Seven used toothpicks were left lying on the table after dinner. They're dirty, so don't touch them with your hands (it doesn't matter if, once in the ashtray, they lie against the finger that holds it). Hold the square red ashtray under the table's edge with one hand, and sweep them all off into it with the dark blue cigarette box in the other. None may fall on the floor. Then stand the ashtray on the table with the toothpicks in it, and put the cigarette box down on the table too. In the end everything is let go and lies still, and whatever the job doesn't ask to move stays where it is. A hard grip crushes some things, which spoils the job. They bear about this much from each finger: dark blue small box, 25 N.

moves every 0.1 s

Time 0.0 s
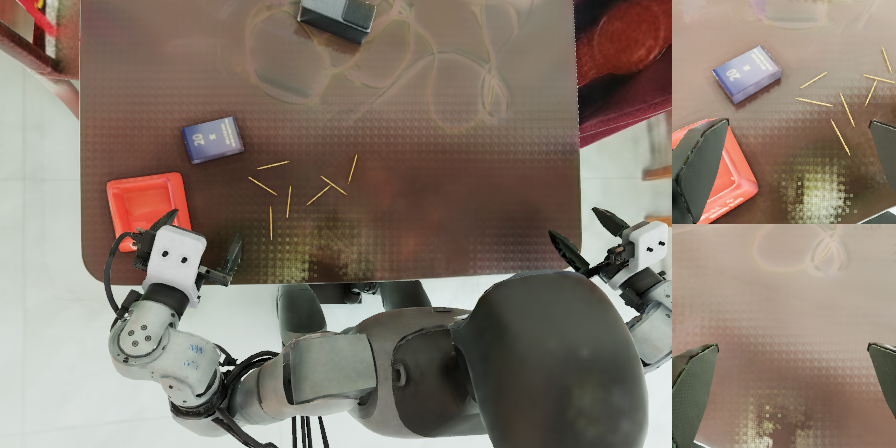C577 R627638261468560574592500539082e629635197 L490643258533558575593494464081e493641196

L494503499499497500500
L487506499498494500500
L472514497496488501488
L458521495494482502488
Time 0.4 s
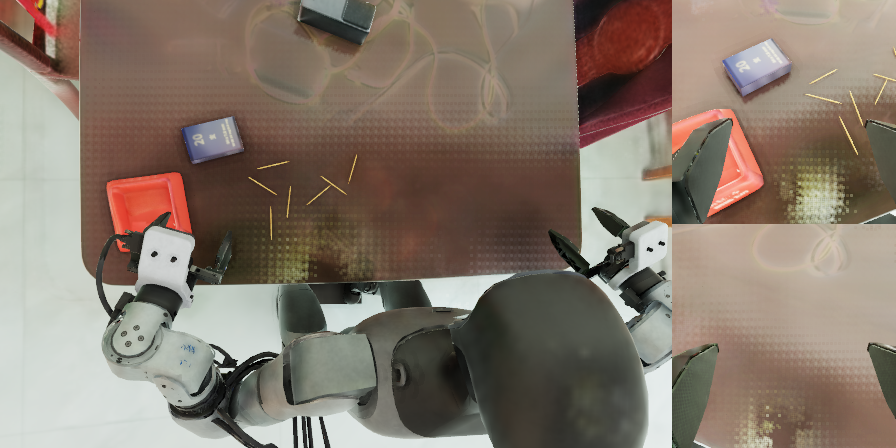C577 R627638261468560574592500539082e629635197 L485646257528559576596492472074e493641196

L443528493492475502481e501494490
L434531492491471501487e497494496
L439530492492473499484
L447526494494477498490
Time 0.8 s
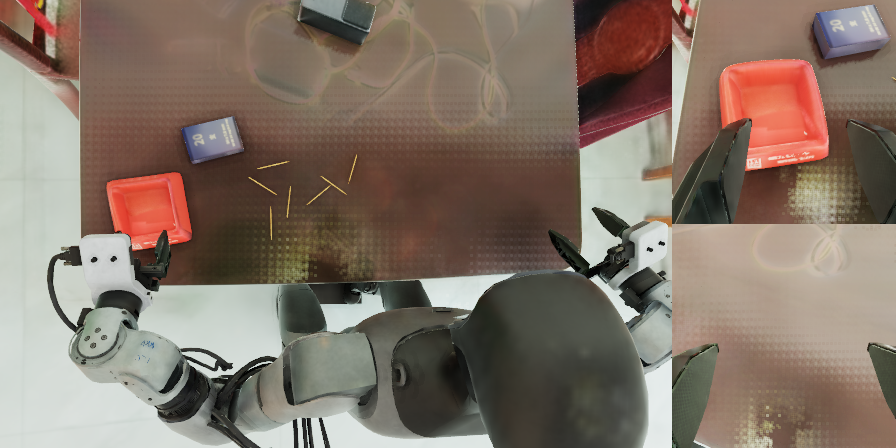C577 R627638261468560574592500539082e629635197 L465656254504567574599489504052e493640195

L460519495494483500491
L468513494495487502500
L483506496497494502500
L490501498498497502500
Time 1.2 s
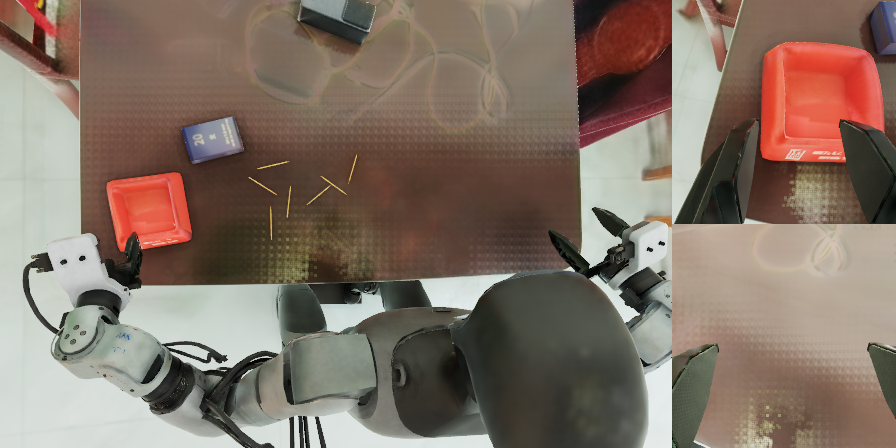C577 R627638261468560574592500539082e629635197 L456661253496570571598488518046e492640197

L495498500
L496497500
L497498499
L497498499
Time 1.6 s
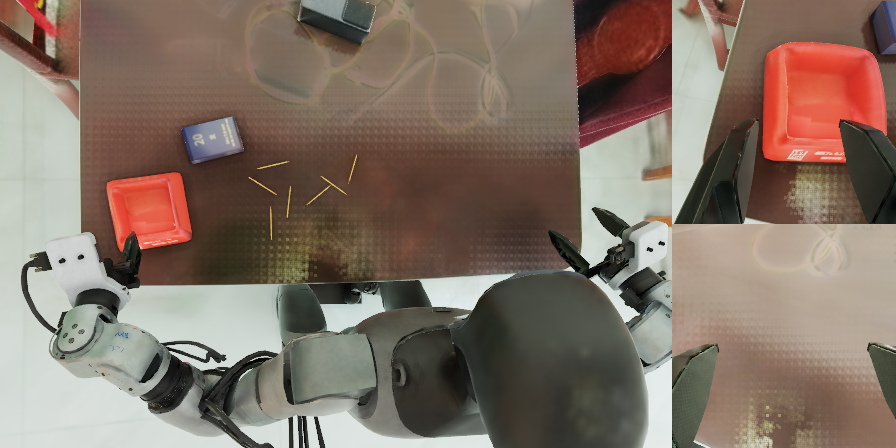C577 R627638261468560574592500539082e629635197 L456661253495571571598489518046e491640197

L497498499
L498498500
L499498500
hold
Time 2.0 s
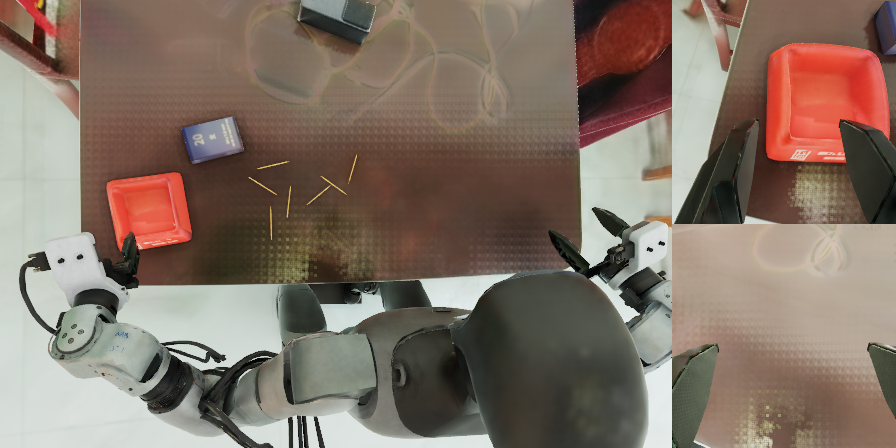C577 R627638261468560574592500539082e629635197 L455661253494571570598490518046e491640198

hold
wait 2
L498504502
L497508505
L495516512
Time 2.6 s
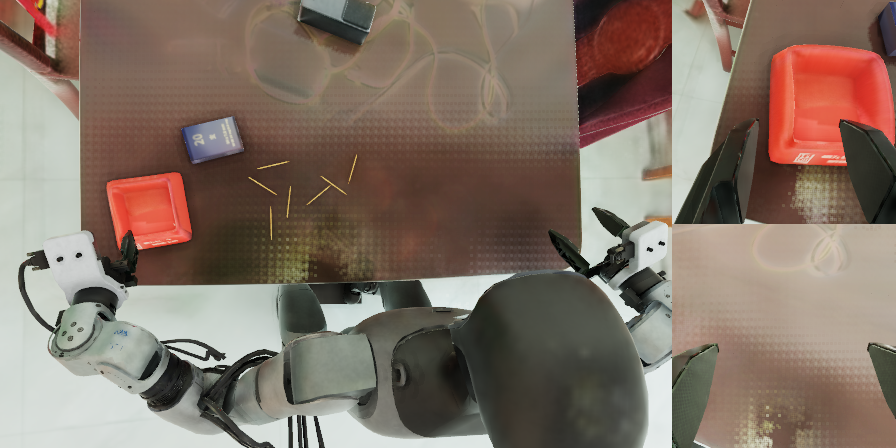C577 R627638261468560574592500539082e629635197 L454662254493570571598490519046e491640199

L494523517
L494528519500500500500
L494531518
L497528515
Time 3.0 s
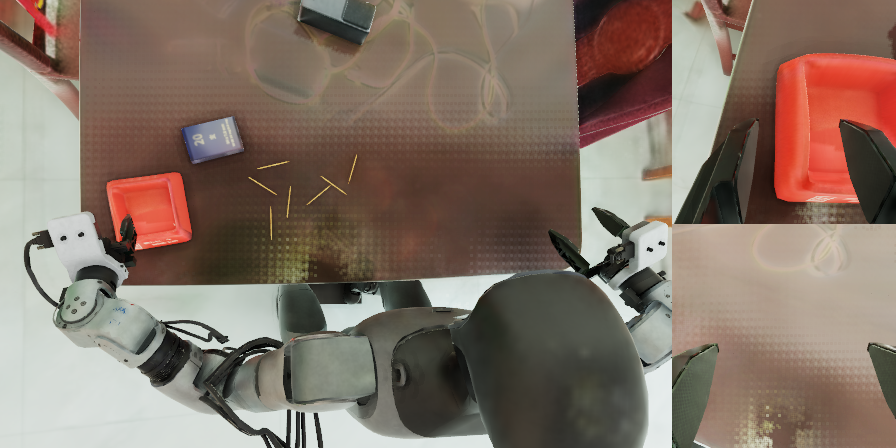C577 R627638261468560574592500539082e629635197 L452670260493570571598491519046e492643204

L499525511
L501518507
L502512505
L502506503500500499493
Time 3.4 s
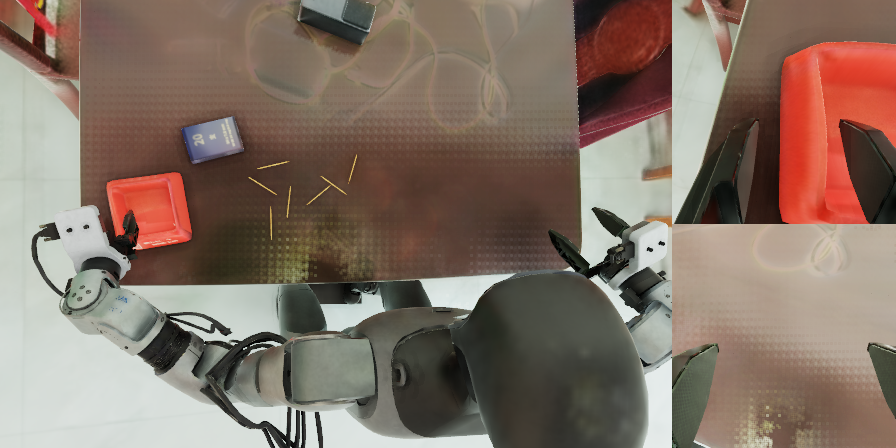C577 R627638261468560574592500539082e629635197 L451676262492571570598491520044e492645206

L503503503500500499493
L503502502500500499486
L503502502500501499486
L503502502501501499486
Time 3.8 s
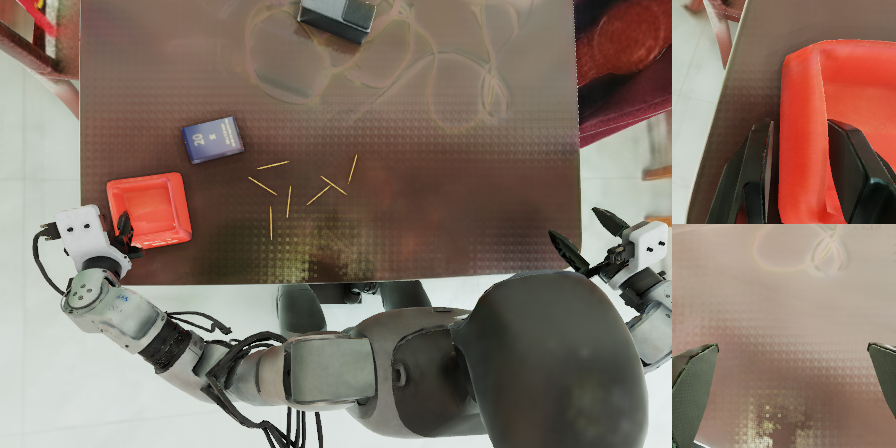C577 R627638261468560574592500539082e629635197 L451676262492571570598491520026e492645206

L502501502501501500486
L501500501500500500486
L501500501500500500488
L501500501500500500490
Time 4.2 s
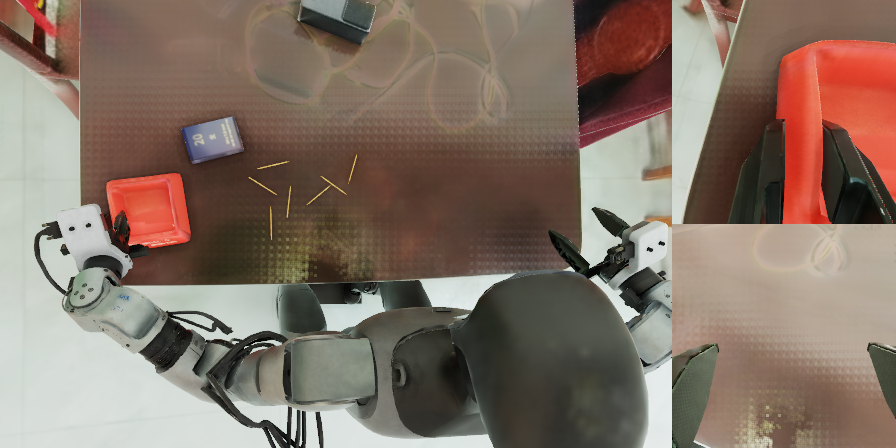C577 R627638261468560574592500539082e629635197 L451676262492571570598491520016e493645206

L501500501500500500494
L500500500500500500494
L501496500500500500494
L502492500
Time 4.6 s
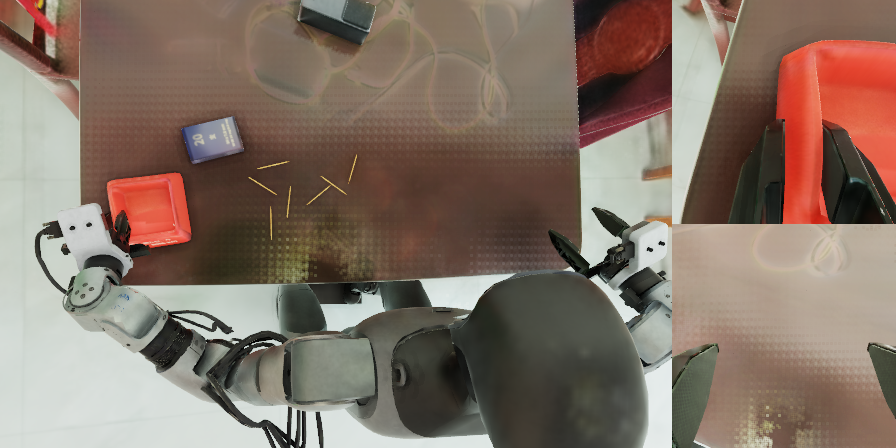C577 R627638261468560574592500539082e629635197 L452676262493571570598491520016e493645206

L511483501500503500490
L519474502501505500490
L523475503501506500490
L523479504502506499490
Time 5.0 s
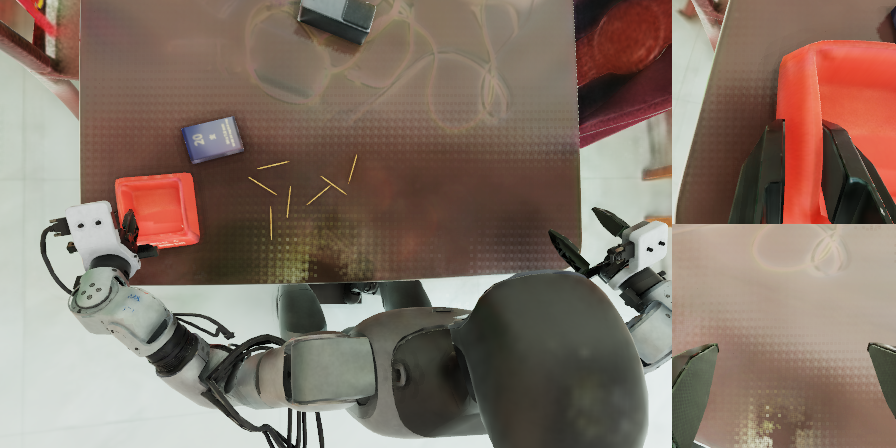C577 R627638261468560574592500539082e629635197 L457670263495572569598492516016e492644204

L516487504502504499490
L509493502501502499490
L504497502
L503499501
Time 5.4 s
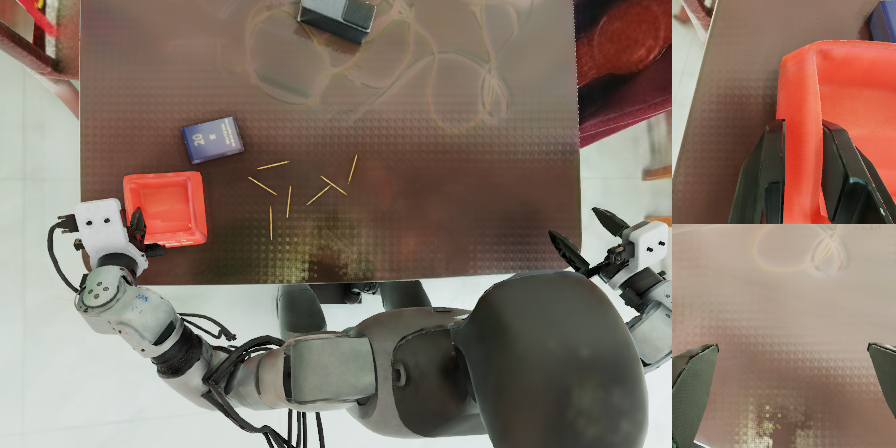C577 R627638261468560574592500539082e629635197 L459668263496572570599492514016e492644204

L502499501
L502498502
L502499501
hold
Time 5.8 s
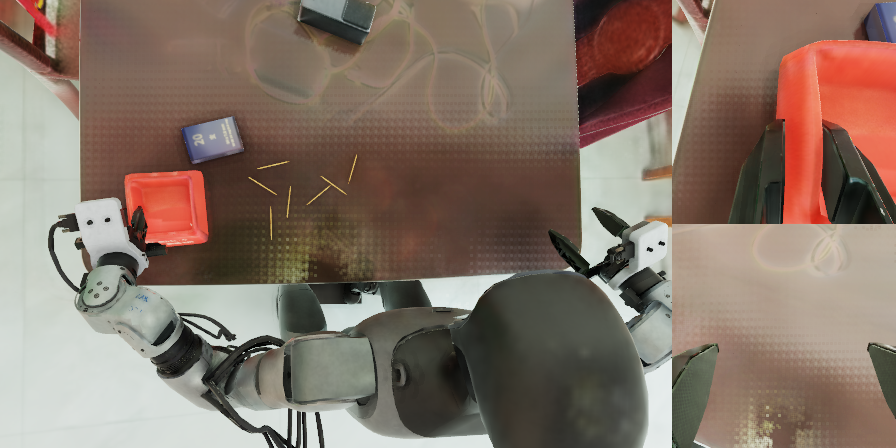C577 R627638261468560574592500539082e629635197 L460667263497571570599491513016e492644204

hold
hold
hold
L508500502500503500490
L515500505500505500490
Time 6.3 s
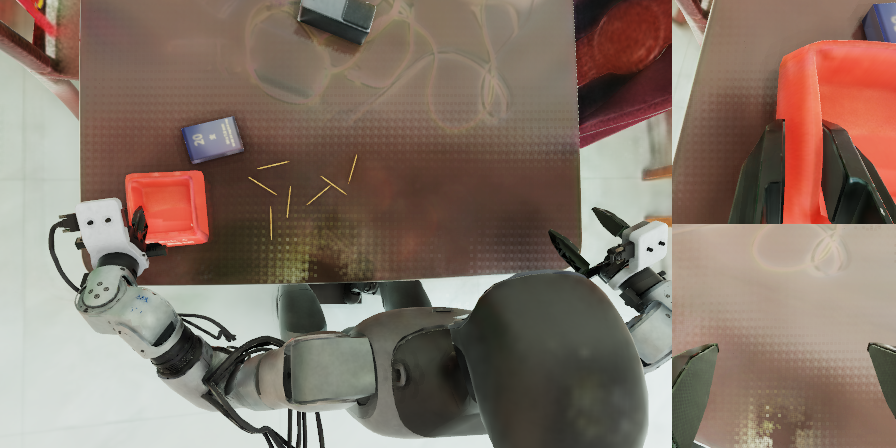C577 R627638261468560574592500539082e629635197 L461667264498571571599492512016e493644204

L535500511500511500490
L551501514500514500490
Re502493492 L566500519500519500490
Re502491491 L574499521500521500490
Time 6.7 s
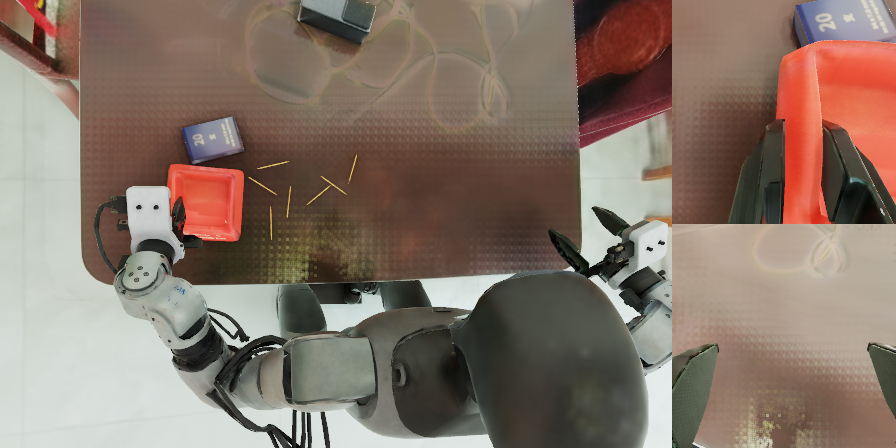C577 R627638261468559574592500539082e629635197 L477667269509571570600493495016e495647205

L578500522500524500490
R500498501 L581503520499525500490
L582506519499526500490
L583507518499526500490
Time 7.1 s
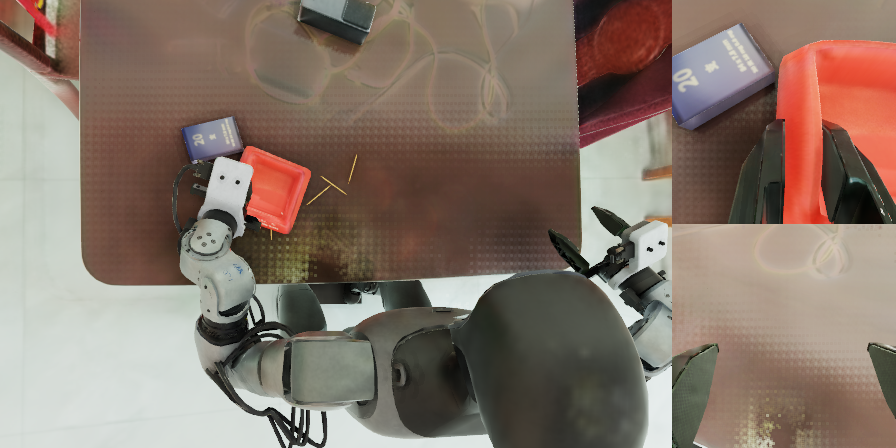C577 R627638261468559574592500540082e630634196 L504667278528570565594494466016e497649213

Re502491492 L583509515498526500490
Re502491492 L583509512498526500490
L582509505498524500490
L581509500498522500490
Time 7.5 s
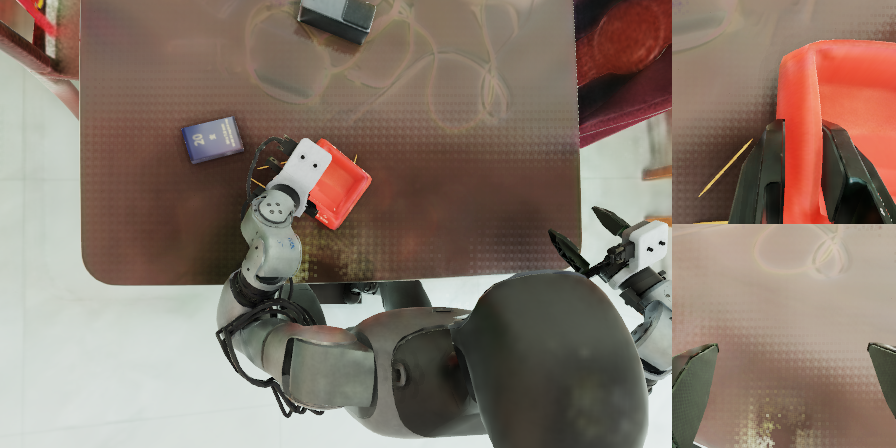C577 R627638261468559574592500540082e630632194 L531668283546570555581494441016e502652225

L578509494498519500490
L576509491498517501490
L570508488498513501490
L565507487498511501490e528501519
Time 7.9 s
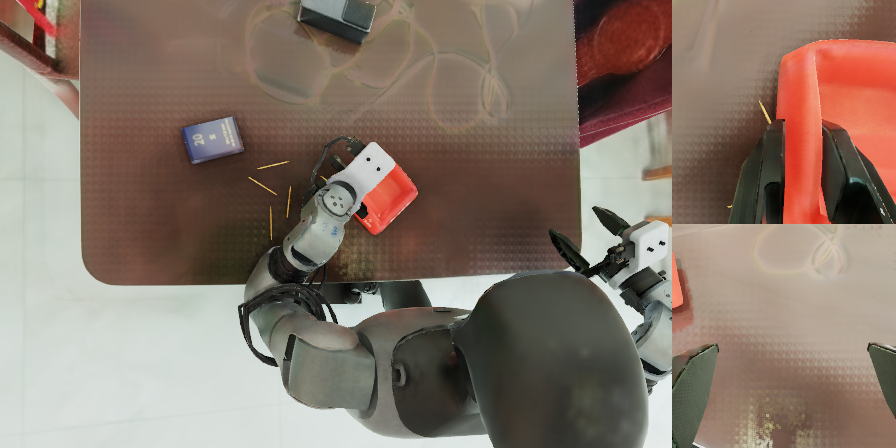C577 R627638261468559574592500540082e630631194 L554672283553571547570494429016e511654232

L553508486498508500490
Re501494495 L542510488499506500490
Re501494495 L527509493501504500490
L518507497501503500490
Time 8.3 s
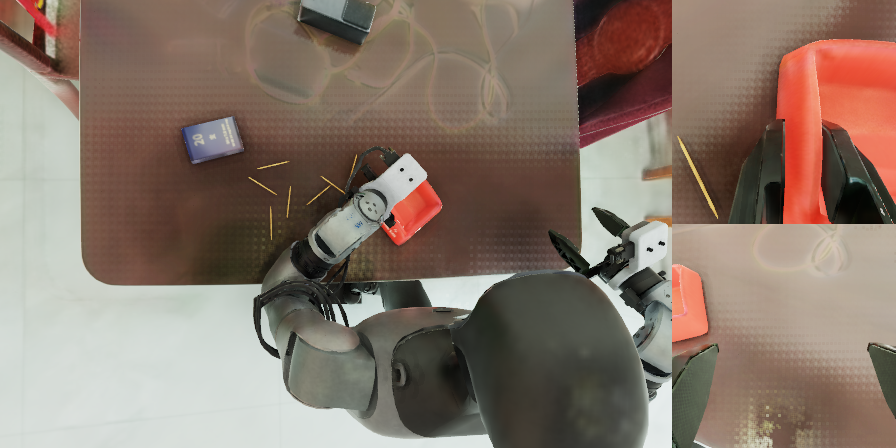C577 R627638261468559574592500540082e630630193 L567676279556572541566492425016e517655234

L509503500
L505501502
L503500503503500501514e496498503
L502499503503500501513e496498503
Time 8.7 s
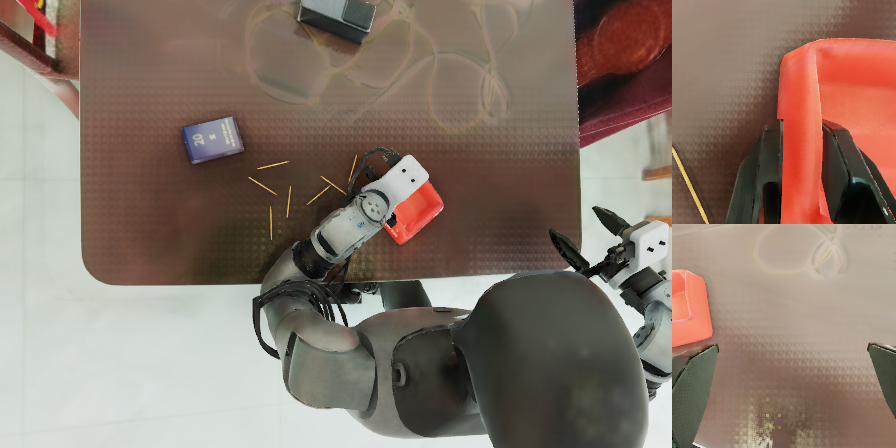C577 R627638261468559574592500540082e630630193 L567677280554572543567494426022e516655234

L505498500501501499510
L508495498501502498500
L507496499
L504497499
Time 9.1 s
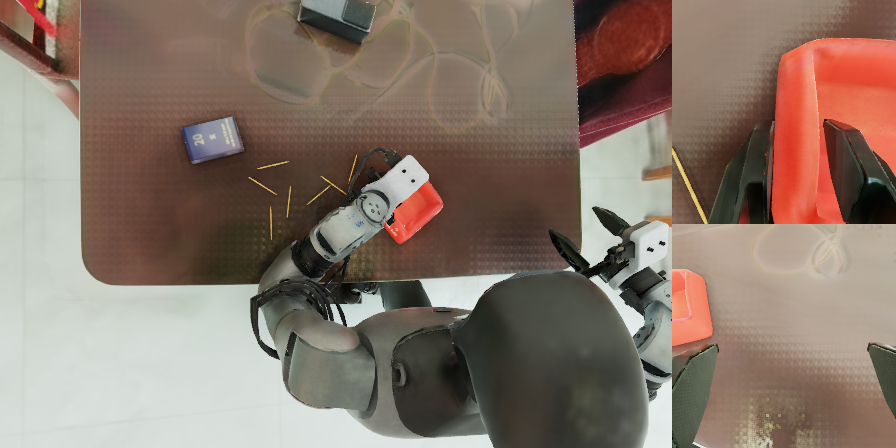C577 R627638261468559574592500540082e630630193 L568677279555572543566493425027e516655234

R497502502 L503496500
R495504503499498500500 L502495500
R488508506498496500495 L500489500
R482512508497494501495 L498484501
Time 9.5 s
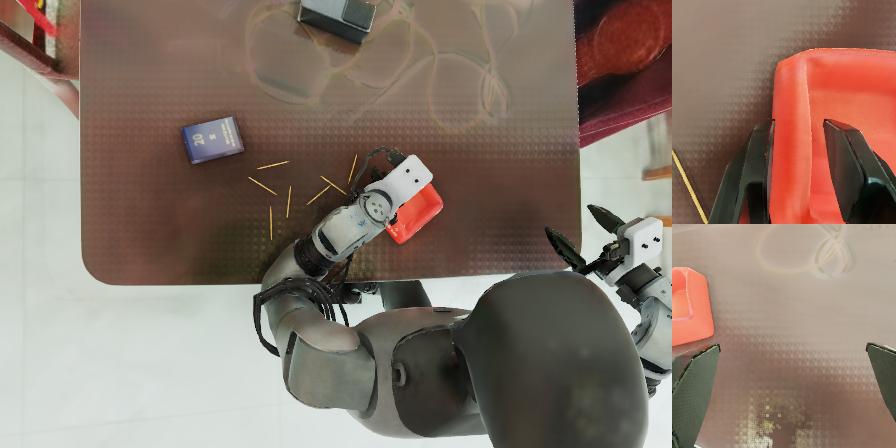C577 R625640262467560573591500541079e631630194 L568674279556571543566494425027e516654236

R476516512497493500492 L487480504500503501508
R471520513496491500495e505501512 L476481506499506502508
R469522514495490500492e506501514 L459485509498511502515
R467522514495490501494 L450489511497514501512
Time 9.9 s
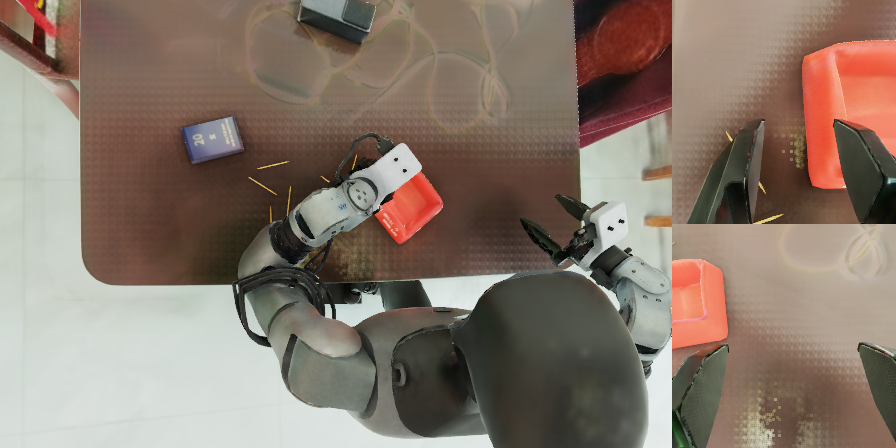C577 R617646267461563567587501550069e632631198 L557669282556574537559496419042e506646241

R466521513496491501491 L441492515496514504516
R466523510495492500494 L442492517496514506511
R464522506494492500491 L436494521496511513513
R463521503494493500494 L432496520495510518508
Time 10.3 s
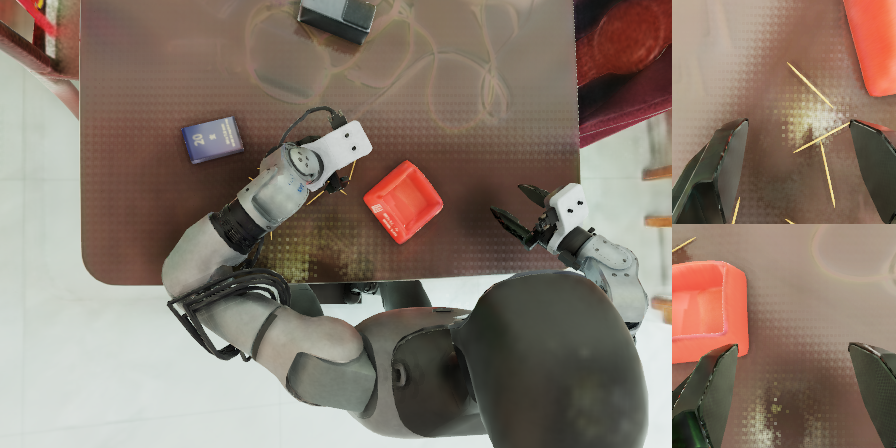C577 R606652271455566560582504557058e633635206 L536667286553582521545494411060e488628242

R463521500494494500491e499507520 L428498518493509523511
R462521498494495500493e497508520 L424500517492507526507
R465518497494494500492 L422501516492506529510
R468515497495495500495 L419501516493506530507
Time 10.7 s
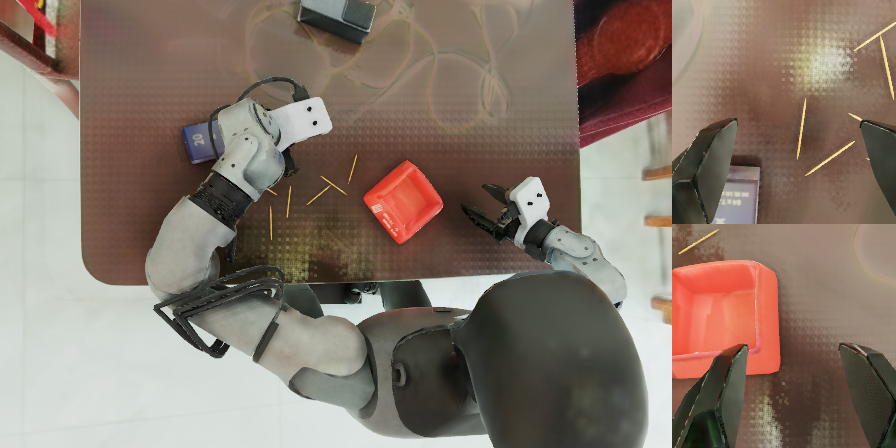C577 R595658271453570554580506560048e632638212 L514666290531595506535494406073e486617245

R477511496496496500500 L423500514494505529509
R482508496497497500500 L428498513496505527506
R490504497e503497504 L446497510498503520505
R493501498e506493501 L460497509499502515500
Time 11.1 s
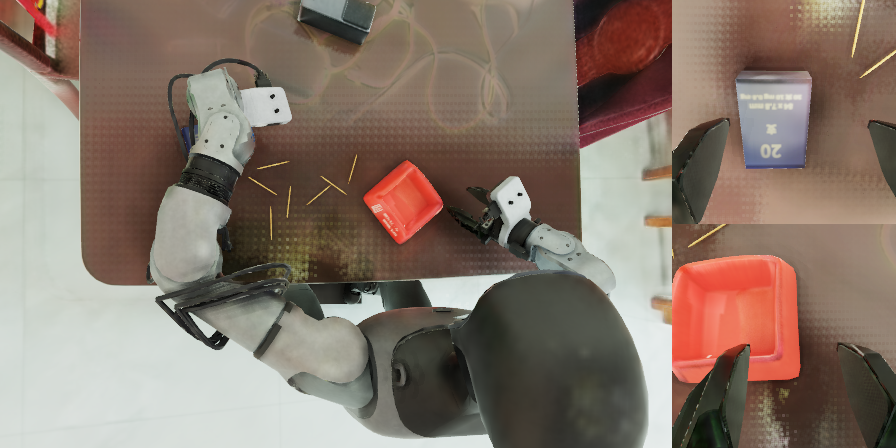C577 R591661270453572551579507561046e630640216 L495666292506600497529496404080e488614247

R494499499 L476496507500500509500
R493498501 L485495506502499506500
R495499500 L490495505503499503500
R496499500 L492494505503499502500
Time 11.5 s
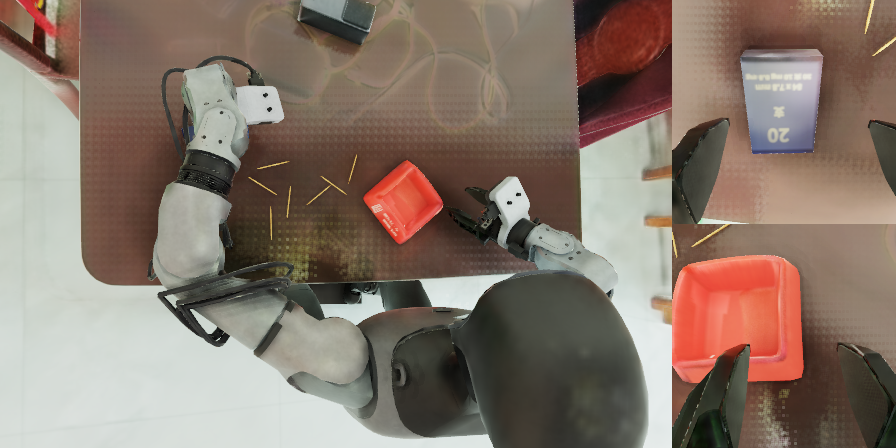C577 R590661270452572551578508562046e631638216 L492667293502600496528495404081e489614248

R497499500 L492494505503498502500
R498499501 L492494504503498502500
L494495504503498502500
L496497503
